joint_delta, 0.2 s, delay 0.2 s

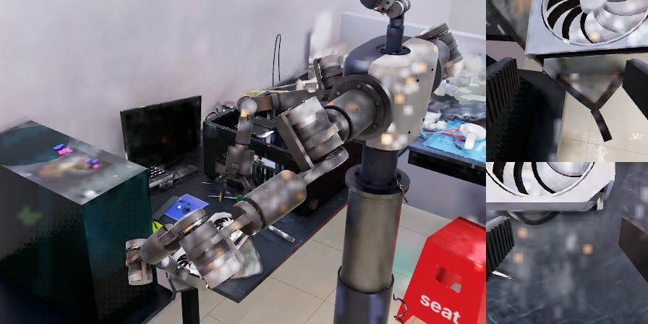R joints -34 100 28 -45 61 74 -55, 470 91 79, -6 37 -93, 99 16 0, 73. L joints 38 14 9 -86 30 -36 -55, 402 464 72, 27 -62 -74, -96 -18 -20, 73. Camera -625 1514 1222, 52 -71 -48, -81 -59 0

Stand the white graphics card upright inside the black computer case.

R494503500514498490488458 L505513503516486501516459
